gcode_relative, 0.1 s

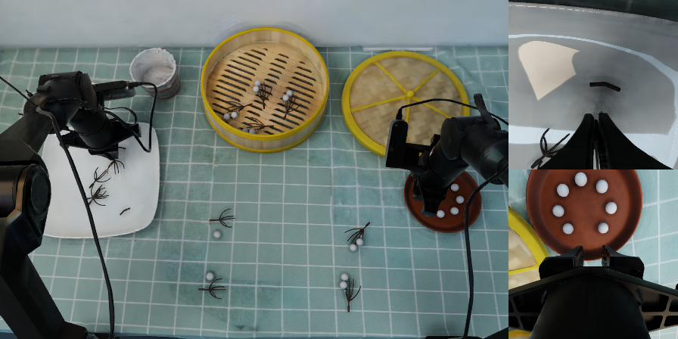R 291 -277 52, 1 0 -100, -97 25 -1, 23. L 373 306 38, -1 1 -100, 16 -99 -1, 2. Camera -1 0 855, 38 3 -92, 1 -100 -3

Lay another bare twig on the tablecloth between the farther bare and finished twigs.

T1 G91 G1 X0.0 Y0.0 Z0.0 A0.0 B0.0 C0.0 S22.6
T2 G91 G1 X-0.1 Y-1.2 Z1.7 A0.0 B0.0 C0.0 S0.0
